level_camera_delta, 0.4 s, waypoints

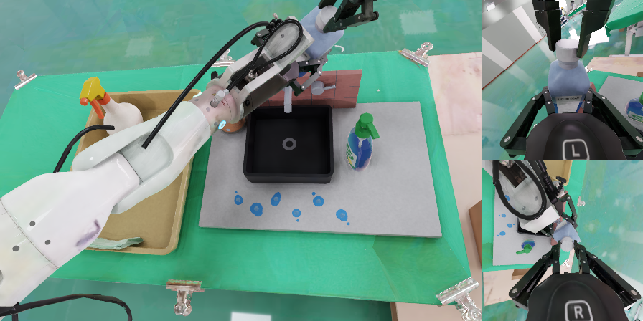R 65 370 424, -27 88 39, -8 -42 90, 32. L 48 457 468, 62 31 73, 56 47 -68, 61. Camera 700, -17 88 45, 98 19 0

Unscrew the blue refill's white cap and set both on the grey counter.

R505486495500500500468 L498502500500500501460
